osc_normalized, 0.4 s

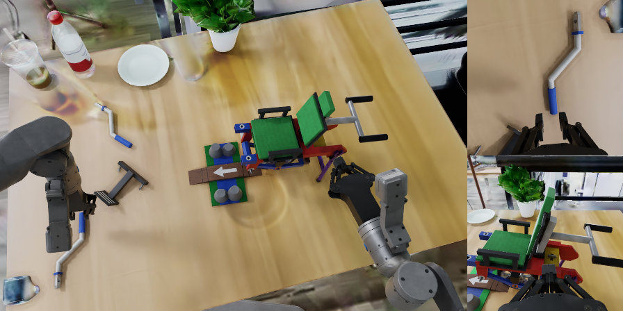R 439 -152 222, 91 37 -18, 38 -92 3, 0. L 319 395 73, -19 13 -97, -22 96 17, 23. Camera 123 25 878, 43 4 -90, 10 -100 0

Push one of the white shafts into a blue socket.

[0.000, 0.000, 0.000, 0.000, 0.000, 0.000, 1.00, -0.011, 0.024, -0.025, 0.007, 0.003, 0.026, 0.37]
